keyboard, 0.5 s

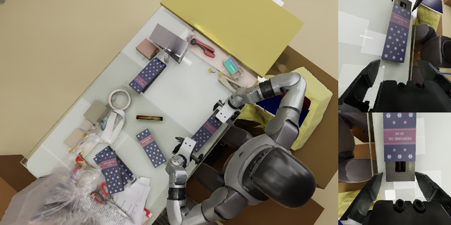R 221 1113 143, -28 91 -31, -73 1 68, 70. L 93 1088 -6, 50 79 35, 81 -29 -52, 81. Camera 1131, -1 99 14, 100 1 0

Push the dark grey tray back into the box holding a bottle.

R> d14 w15 x12 L> d23 f24 w25 i4 e10 j13 x5
